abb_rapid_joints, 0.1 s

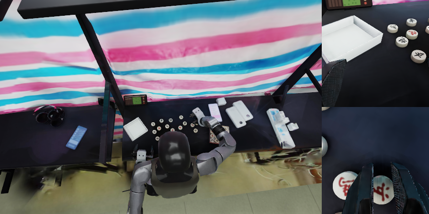R joints -46 -58 41 11 59 50 11, 334 -191 13, 44 26 -86, 50 -87 -1, 16. L joints 53 19 -8 -41 -6 -7 -2, 164 147 79, 95 -13 -29, -15 -99 -3, 82. Camera -112 50 1071, 47 -1 -88, -6 -100 -2
T_ROB_R: MoveAbsJ [-45.9,-57.5,41.2,11.1,58.6,50.3,10.9], vmax, fine, tool0;
T_ROB_R: g_MoveTo 15.7;
T_ROB_L: MoveAbsJ [52.9,18.8,-8.1,-41.1,-6.5,-6.7,-2.2], vmax, fine, tool0;
T_ROB_L: g_MoveTo 82.2;

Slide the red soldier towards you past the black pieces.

T_ROB_R: MoveAbsJ [-42.1,-60.4,38.6,6.4,61.7,50.4,7.4], vmax, fine, tool0;
T_ROB_R: g_MoveTo 15.4;
